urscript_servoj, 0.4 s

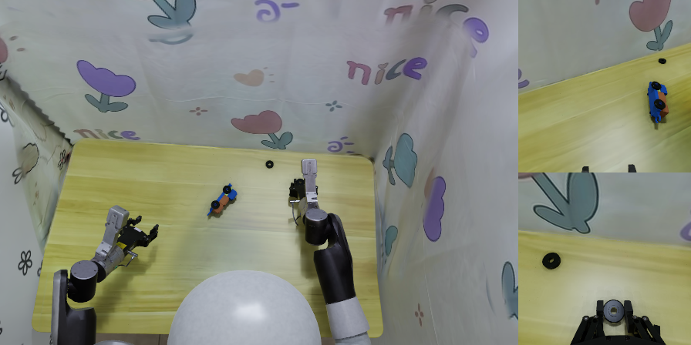R joints 10 9 -15 -90 22 46 -17, 550 -158 26, 76 7 -65, 9 -100 0, 25. L joints 27 26 -22 -123 -10 43 -40, 373 295 116, 71 -33 -62, -42 -91 0, 49. Camera 68 -18 1248, 39 0 -92, 2 -100 1
servoj([0.1742, 0.1604, -0.2610, -1.5725, 0.3796, 0.7979, -0.2884]) # right
rq_move(164) # right
servoj([0.4710, 0.4575, -0.3879, -2.1492, -0.1701, 0.7562, -0.6959]) # left
rq_move(73) # left

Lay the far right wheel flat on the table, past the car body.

servoj([0.1991, 0.1419, -0.3894, -1.6680, 0.3762, 0.8889, -0.2827]) # right
rq_move(188) # right
rq_move(72) # left
